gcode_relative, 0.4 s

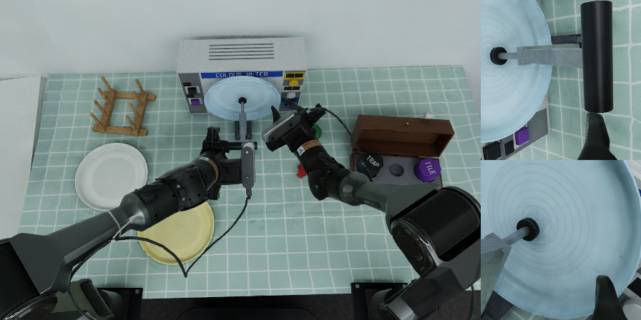R 424 -85 156, 91 34 -23, 41 -79 46, 28. L 303 45 156, 58 -21 -79, -80 4 -60, 39. Camera 3 -5 858, 38 2 -92, 0 -100 -2

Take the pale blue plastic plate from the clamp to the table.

T1 G91 G1 X0.2 Y-0.3 Z-1.3 A0.0 B-0.1 C0.1 S27.5
T2 G91 G1 X-0.8 Y-0.1 Z-0.5 A0.1 B0.3 C-0.1 S40.1
